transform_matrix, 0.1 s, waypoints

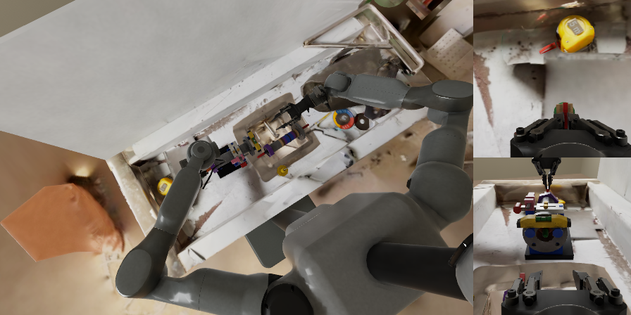R 452 -147 140, 3 88 -47, 100 -3 0, 46. L 446 279 140, 3 26 -96, 100 -8 1, 7. Camera 264 182 1069, 16 -9 -98, -52 -85 0
right matrix: 0.014 0.999 0.032 0.452 0.472 -0.035 0.881 -0.147 0.882 0.003 -0.472 0.140; gripper: 0.046
left matrix: 0.078 0.997 0.028 0.446 0.961 -0.083 0.263 0.279 0.264 0.006 -0.964 0.140; gripper: 0.007

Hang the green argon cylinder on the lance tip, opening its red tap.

right matrix: 0.017 0.999 0.030 0.452 0.472 -0.035 0.881 -0.147 0.882 -0.001 -0.472 0.140
left matrix: 0.050 0.999 0.013 0.446 0.963 -0.051 0.265 0.283 0.265 0.000 -0.964 0.139; gripper: 0.028
